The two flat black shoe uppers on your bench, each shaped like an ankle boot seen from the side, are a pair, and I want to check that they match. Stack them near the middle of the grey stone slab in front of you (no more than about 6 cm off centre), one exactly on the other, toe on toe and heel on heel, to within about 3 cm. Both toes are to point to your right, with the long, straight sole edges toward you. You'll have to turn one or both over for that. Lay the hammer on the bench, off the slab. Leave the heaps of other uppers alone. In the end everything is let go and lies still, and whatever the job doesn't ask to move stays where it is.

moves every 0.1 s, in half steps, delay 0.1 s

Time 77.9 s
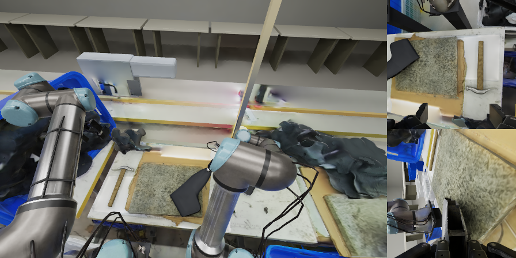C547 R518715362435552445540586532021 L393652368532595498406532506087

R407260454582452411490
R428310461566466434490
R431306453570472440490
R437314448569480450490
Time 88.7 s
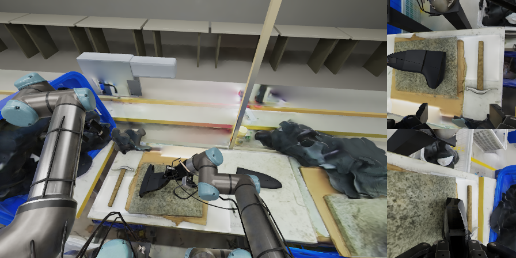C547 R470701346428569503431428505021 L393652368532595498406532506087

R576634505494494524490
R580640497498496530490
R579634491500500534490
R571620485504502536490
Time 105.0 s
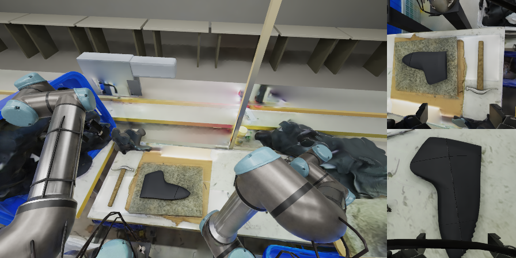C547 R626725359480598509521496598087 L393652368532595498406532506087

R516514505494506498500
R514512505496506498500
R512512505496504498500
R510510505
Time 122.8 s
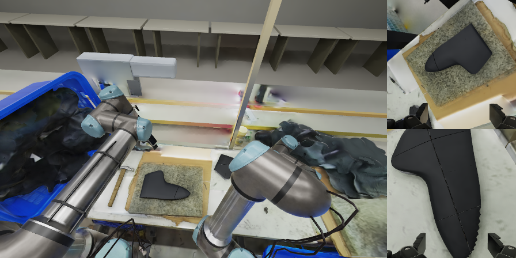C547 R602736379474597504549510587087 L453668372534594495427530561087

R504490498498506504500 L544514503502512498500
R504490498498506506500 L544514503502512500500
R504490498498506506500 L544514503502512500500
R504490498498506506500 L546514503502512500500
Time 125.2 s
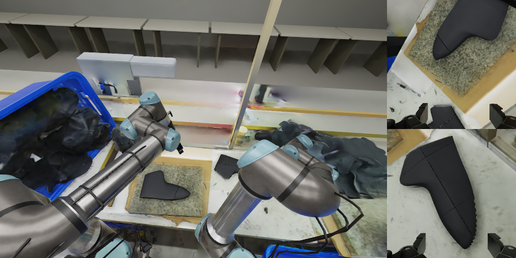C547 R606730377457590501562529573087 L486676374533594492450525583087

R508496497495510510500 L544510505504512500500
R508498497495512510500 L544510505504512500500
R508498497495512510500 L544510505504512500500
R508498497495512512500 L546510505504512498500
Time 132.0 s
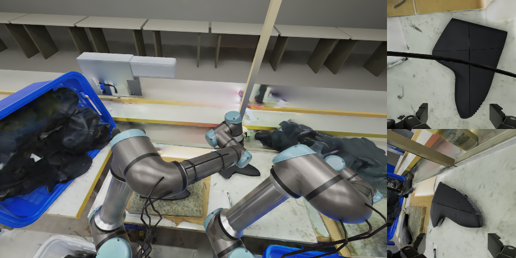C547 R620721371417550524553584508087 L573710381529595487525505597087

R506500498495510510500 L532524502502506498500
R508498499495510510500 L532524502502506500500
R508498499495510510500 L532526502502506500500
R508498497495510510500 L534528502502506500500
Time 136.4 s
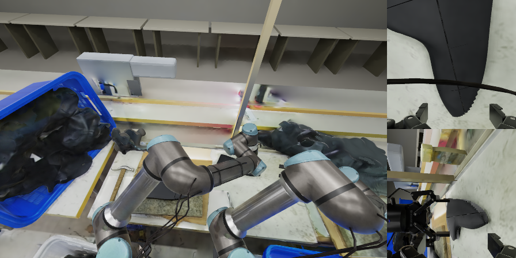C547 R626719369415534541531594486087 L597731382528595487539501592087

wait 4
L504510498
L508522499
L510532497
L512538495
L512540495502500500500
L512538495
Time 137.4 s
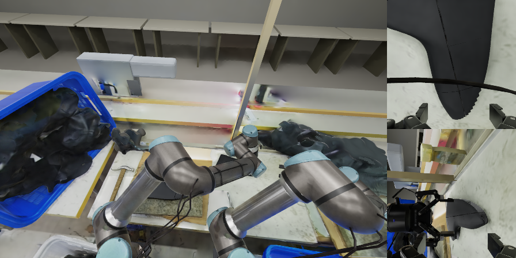C547 R626719369415534541531594486087 L598735382529595487539501592087

L510536495
L506534496
L506532496
L504530496
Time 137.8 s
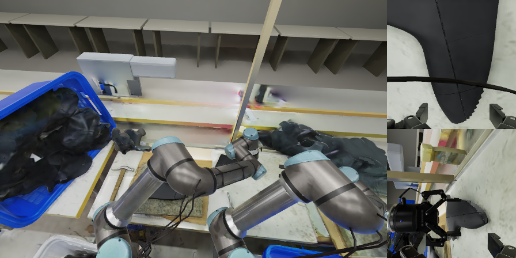C547 R626719369415534541531594486087 L600739381529595488540500592087

L504528496
L504526496
L504524496
L502522498
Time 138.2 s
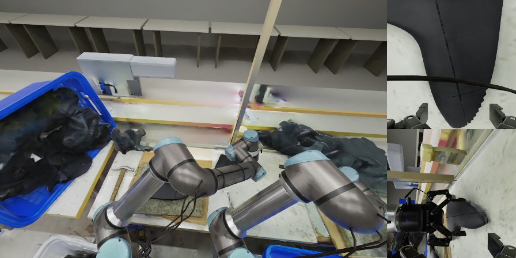C547 R626719369415534541531594486087 L601742381529595488540500592087

L502520498
L502518498
L502516498
L502514498
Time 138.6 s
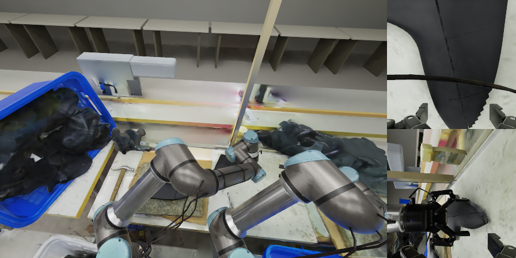C547 R626719369415534541531594486087 L601744381529595488540500592087

L502512498
L500510500
L500510500
L500510500
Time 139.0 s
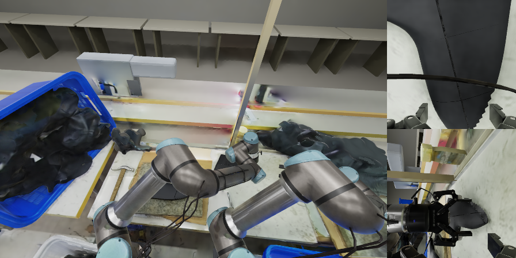C547 R626719369415534541531594486087 L602745380529595488540500592087

L500510500
L502510500
L502510500
L502508500
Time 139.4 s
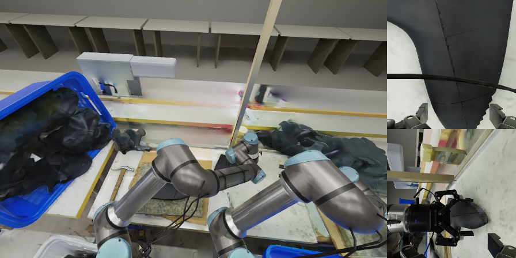C547 R626719369415534541531594486087 L602746380528595488540500592087

L502508500
L502508500
L500508500
L500506500
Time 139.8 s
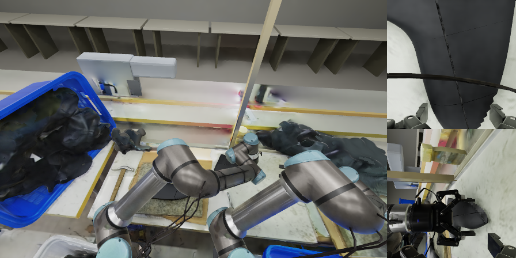C547 R626719369415534541531594486087 L602747380528595488540500592087

L500504500
hold
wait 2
L498502500500498500460
L498500500500498500460
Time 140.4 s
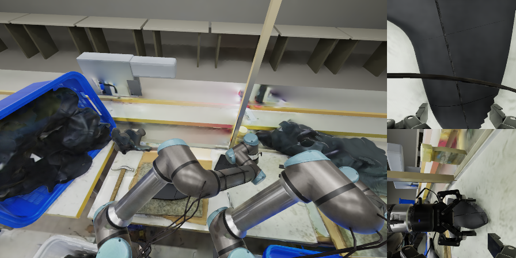C547 R626719369415534541531594486087 L602747380528595488539500592087

L498500500500498500460
hold
L500498500500500500460
L500496500500500500460
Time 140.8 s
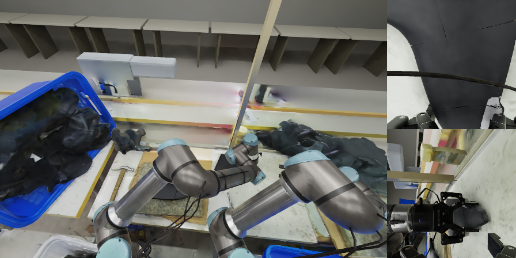C547 R626719369415534541531594486087 L602748380528595488539500592067

L500496500500500500460
L500496500500500500460
hold
hold
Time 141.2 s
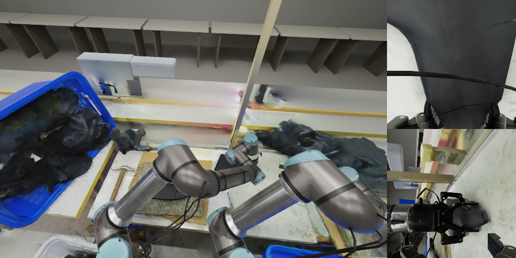C547 R626719369415534541531594486087 L602748380528595488539500592067

hold
hold
R492504503500500500473 L502488500497500492490
R486508507500500500473 L502478500495500486490
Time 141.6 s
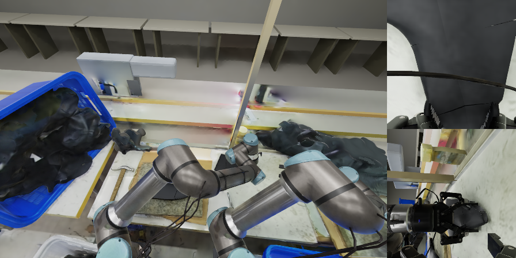C547 R626719369415534541531594486087 L602747380528595488539500592067

R484508507500500500473 L502478500493500486490
R481510509 L500474500493500482490
R479508509500500500486 L500472500491500481490
R481508509 L500472500491500481490
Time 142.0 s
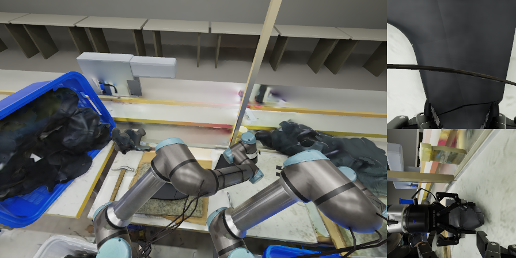C547 R624720370415534541531594486060 L602744380535593485539500592067

R481508509 L500472500491500481490
R481508509 L500474502491500481490
R481508509 L500474502493500484490
R483506509 L500476502493500484490
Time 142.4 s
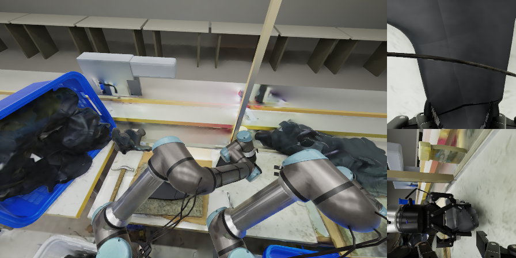C547 R621721371415534541531594486060 L602741380542589482539501592067

R486506507 L500478500495502486490
R486506507 L500480500495502486490
R488506505 L500482500495500488490
R488504505 L500484500495500490490
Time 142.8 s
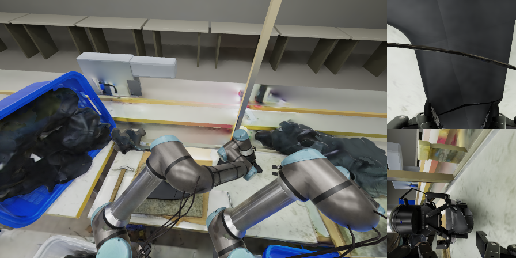C547 R620722372415534541531594486060 L602738380547586480539500592067

R490504505 L500486502495500490490
R490504505 L500486502495500492490
R492502503 L500488502497500492490
R492502503500498500500 L500490500496500494490
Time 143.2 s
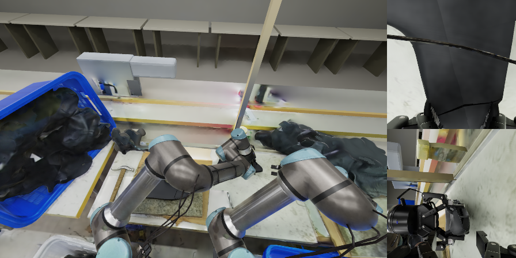C547 R619723373415534541531594486060 L602737380550584478539501592067

R494502504 L500490500498500494490
R494502504 L500492500498500494490
R494502502 L498492500498500494490
R494504502 L498492502496500494490
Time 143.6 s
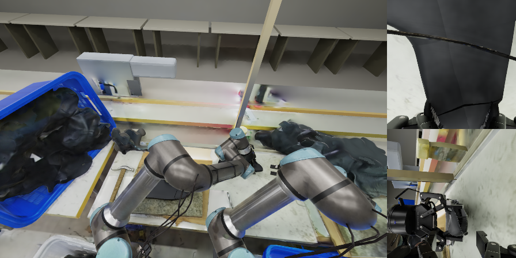C547 R618723373415534541531594486060 L602735380552582477539501592067

R494504502 L498492502496500494490
R494504502 L500492502496500494490
R492504501 L500492502496500494490
R492504503 L500492500498500494490
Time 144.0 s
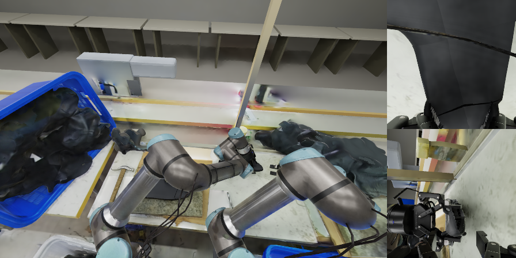C547 R617723374415534540531594486060 L602734380554581476539501592067

R492504503 L500492500498500494490
R494504504 L500492500498500494490
R496502502 L500494500
L500496500
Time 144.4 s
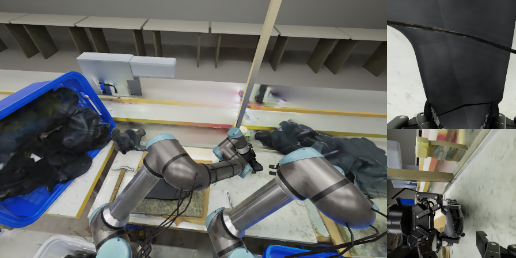C547 R616724374415534540531594486060 L602733380556579475539501592067

hold
hold
hold
hold
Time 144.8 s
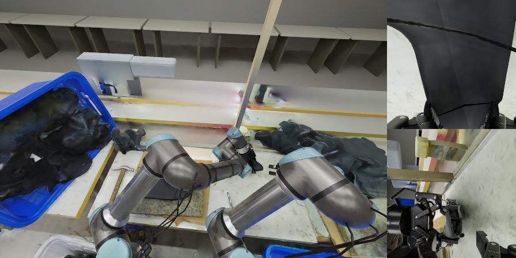C547 R616724374415534540531594486060 L602733380557579475539501592067

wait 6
R490502505
R479506509
R469510514
R471508514
R469510516
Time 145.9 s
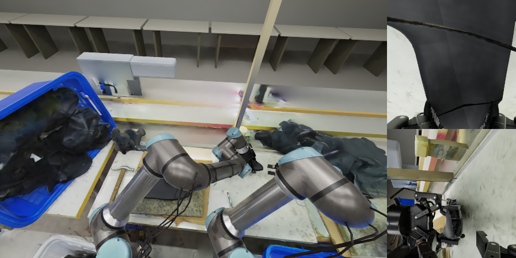C547 R613724375415534540531594486060 L602733380557579475539501592067

R469510516
R467512516
R473510512
R473510512
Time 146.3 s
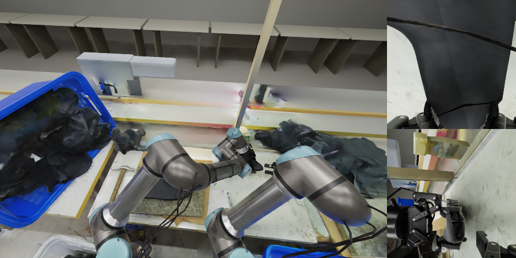C547 R610725377415534540531594486060 L602733380557579475539501592067

R475510512
R475510512
R477510513
R477508511
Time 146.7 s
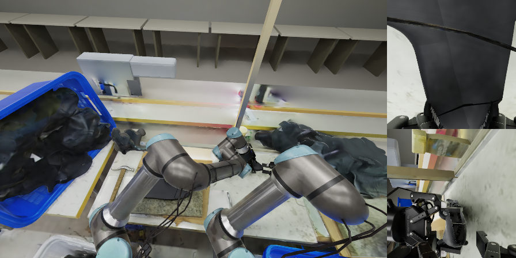C547 R607727378415534540531594486060 L602733380557579475539501592067

R479508511
R481508509
R483506509
R483506509
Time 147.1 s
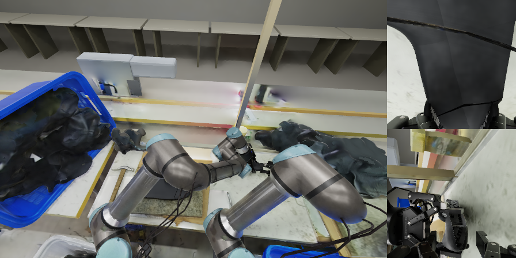C547 R605728379415534540531594486060 L602733380557579475539501592067

R486506507
R488506507
R490504505
R490504505
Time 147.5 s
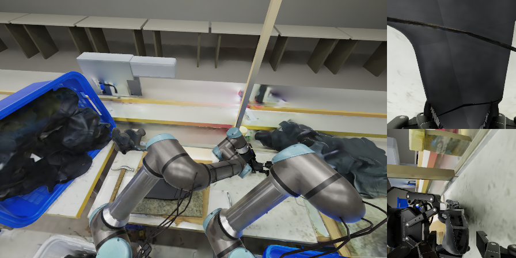C547 R603728380415534540531594486060 L602733380557579475539501592067

R492504505
R492504505
R492504505
R492504503
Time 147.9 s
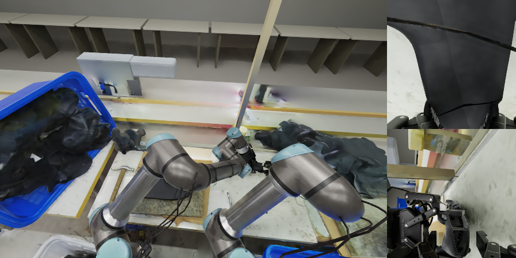C547 R602729380415534540531594486060 L602733380557579475539501592067

R492504503
R492504503
R492502503
R492502503
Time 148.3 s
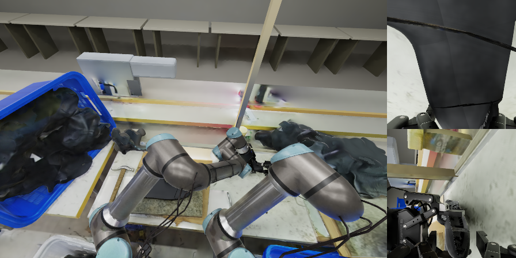C547 R601729381415534540531594486060 L602733380557579475539501592067

R492502505
R492504505
R492504505
R494502504
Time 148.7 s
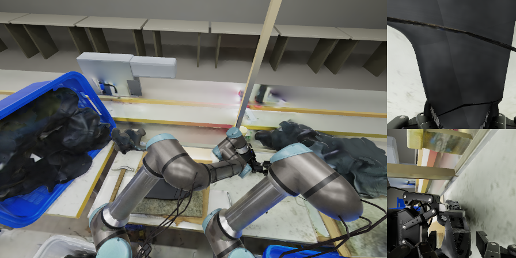C547 R601729381415534540531594486060 L602733380557579475539501592067

R496502502
hold
hold
hold
R500500502500500500460
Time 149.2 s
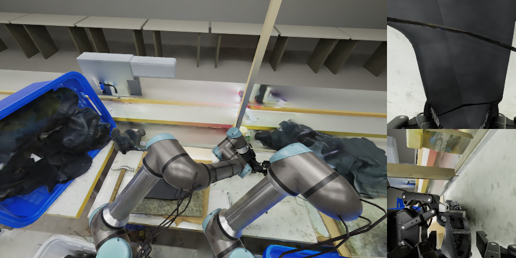C547 R600729381415534540531594486060 L602733380557579475539501592067

R500500502500500500460
R500500500500500500460
hold
R500500500498500500460
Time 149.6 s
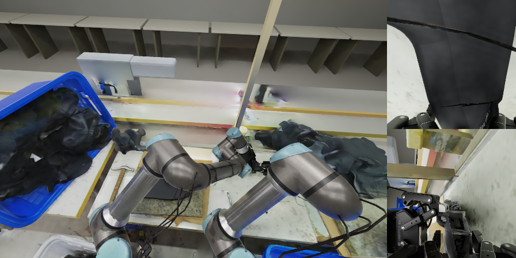C547 R600729382415534540531594486034 L602733380557579475539501592067

R500500500498500500466
R500500500498500500473
R500500500500500500473
R498498500500500500473
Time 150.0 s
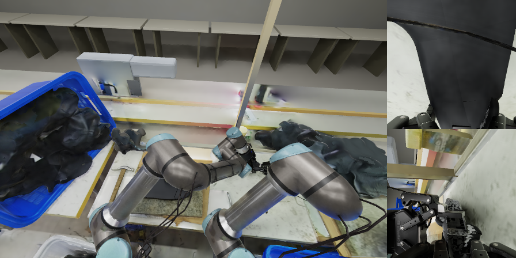C547 R600730382415534540531594485026 L602733380557579475539500592066

hold
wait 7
L498502500500500502522
L498502500500500502522
L498502500500500502522
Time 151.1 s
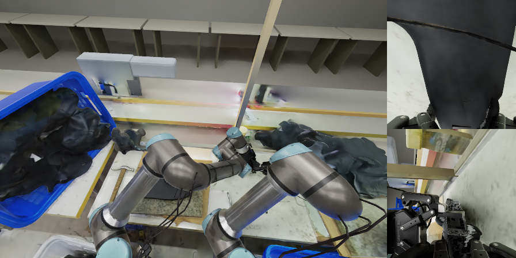C547 R600729382415535540531594485026 L602733380557579475539501592066

L498502500500500500522
R500502500500500500475 L498502500500500500517
R502502500500500500478
R502502500500500500478
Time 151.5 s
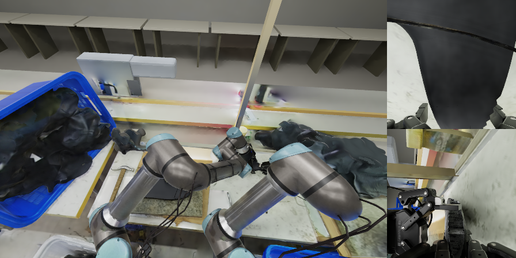C547 R600729382415534540531594485022 L602733380557579475539501592087

R502502500500500500478
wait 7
L500498500
L500496500
L498484502
L494474504
L492462503
L492462505
L490458503
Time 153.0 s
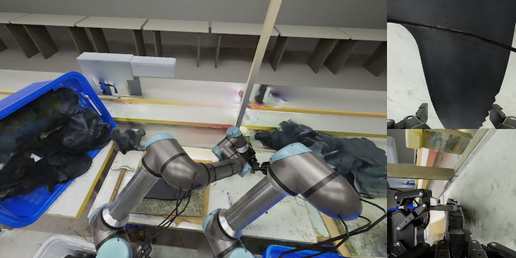C547 R600729382415534540531594485022 L601730380556579475539501592087

L486458503
L484454503
L482454501
L482458501
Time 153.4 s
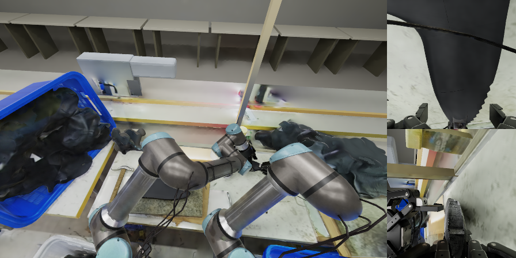C547 R600729382415534540531594485022 L600725381557579475539501592087

L482458499
L480458497
L478458497
L476456496
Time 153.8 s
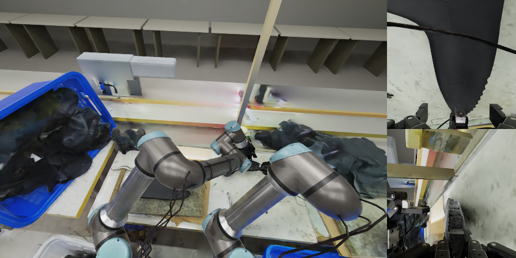C547 R600729382415534540531594485022 L597720381557579475539501592087

L476456496
L476456494
L476458494
L476458494
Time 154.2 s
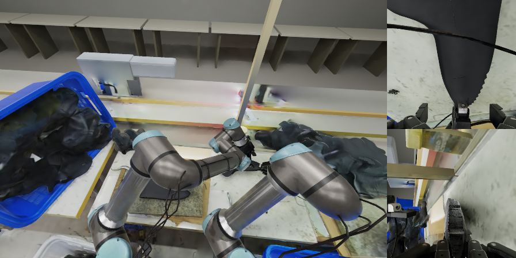C547 R600729382415534540531594485022 L595715380557579475539501592087

L476458494
L476458494
L476456494
L476456496
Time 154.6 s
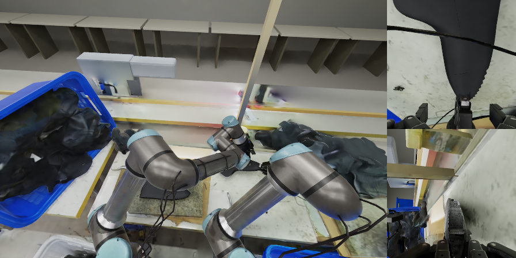C547 R600729382415534540531594485022 L592710380557579475539501592087

L474456496
L474456496
L480464497
L486476497
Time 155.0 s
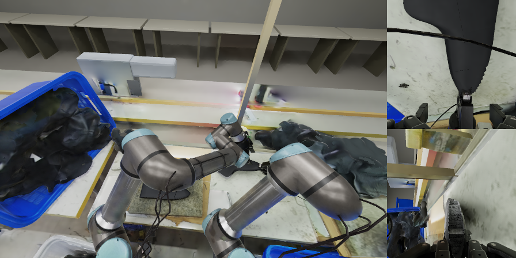C547 R600729382415534540531594485022 L589705379557579475539501592087

L492486497
L494492498
L496496498
hold
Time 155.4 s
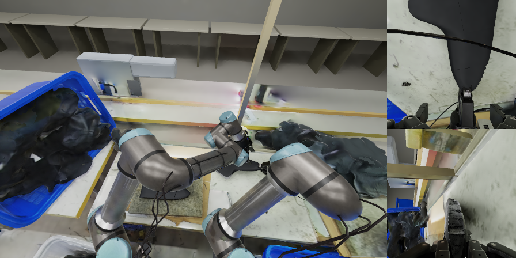C547 R600729382415534540531594485021 L588703379557579475539501592087

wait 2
L487496511498496502500
L449484545496486506500
L388466591491470511500
L309442640487450517500
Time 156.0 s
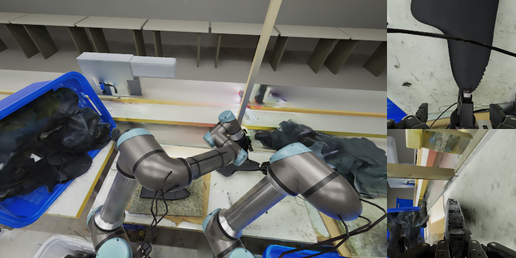C547 R600729382415534540531594485021 L585702382556579476536502593087

L328448623489456515500
L260432645485442521500
L313448606487456515500
L233430625481438521500
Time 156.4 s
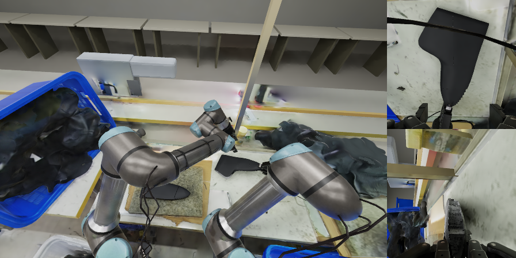C547 R600729382415534540531594485021 L561695398555582483516510598087

L290446593485452517500
L201424601479432521500
L263442573483446517500
L173420567477426521500
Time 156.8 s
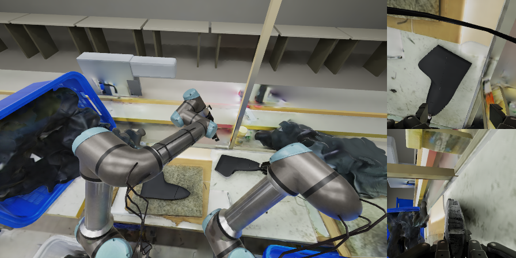C547 R600729382415534540531594485021 L527686412551586490488518598087

L245438546481442517500
L158420526475424520500
L235438511479442517500
L301456503485456511500
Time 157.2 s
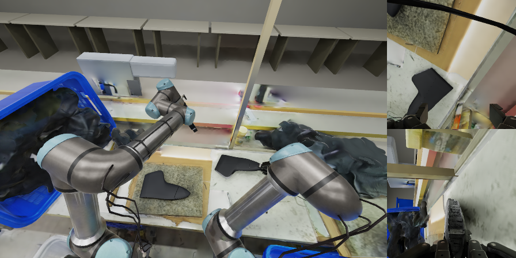C547 R600729382415534540531594485021 L495678417547588495463524590087

L237440475479440515500
L297454475483454511500
L205432437473430514500
L267446443479444513500
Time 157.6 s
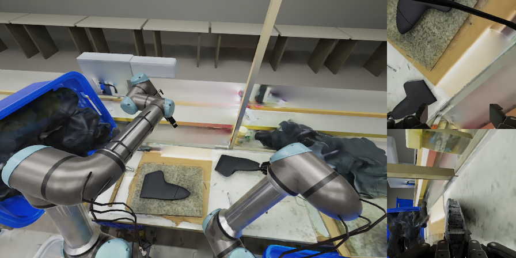C547 R600729382415534540531594485021 L467672414543590498443528578087

L208432399471426514500
L279448414479444511500
L242438371473430512500
L308454396479448509500
